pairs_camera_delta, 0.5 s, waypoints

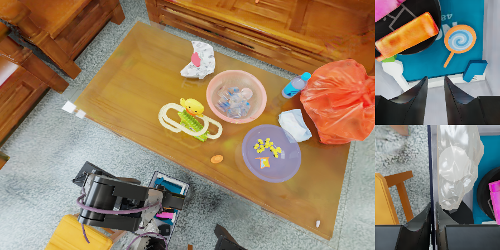R -155 504 767, -59 2 81, 39 -87 30, 5. L -110 329 840, -10 44 89, -82 -54 17, 22. Camera 986, 0 -32 -95

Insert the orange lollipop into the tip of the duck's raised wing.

R: position x=+0 y=+0 z=+0 rotation rx=-0.1 ry=+0.1 rz=+0.1 grip=-5 | L: position x=-20 y=+2 z=+10 rotation rx=+0.4 ry=-2.7 rz=+1.6 grip=-1
